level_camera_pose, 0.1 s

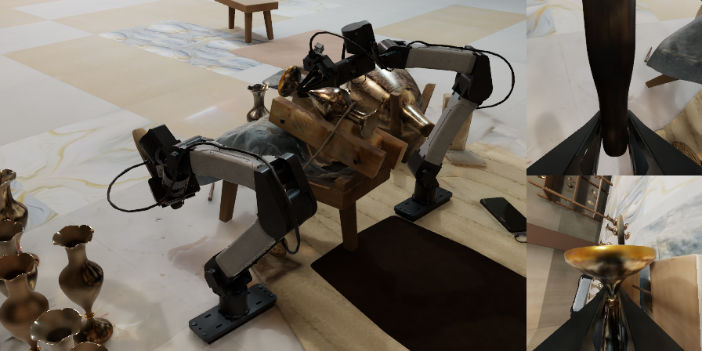R 95 460 1302, -90 31 -32, 14 88 45, 16. L -219 663 1130, -21 73 65, 89 -14 44, 33. Camera 851, 0 47 88, 100 0 0
R524615576410531468514588545016 L445666533479573565589486544033

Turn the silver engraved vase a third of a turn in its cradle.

R524616575411528465512590542037 L443657536474562574591490540000
